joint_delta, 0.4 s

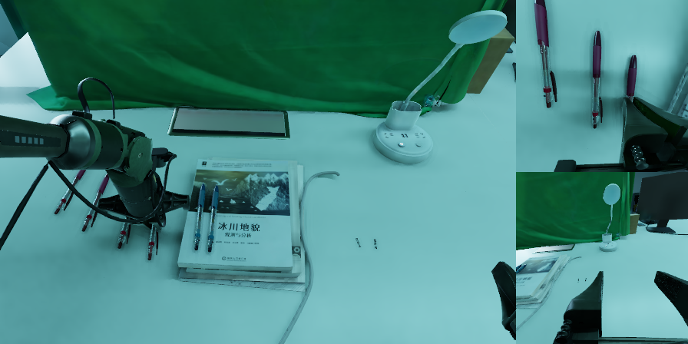R joints 0 1 1 -5 16 9, 182 -304 160, 97 -4 -24, -5 -100 -7, 85. L joints -16 106 -58 7 39 -25, 339 231 10, 13 2 -99, 12 -99 -1, 8. Camera 5 53 518, 68 -2 -73, 2 -100 4

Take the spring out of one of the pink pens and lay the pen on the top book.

R480606414555588442451 L487404480498587614492
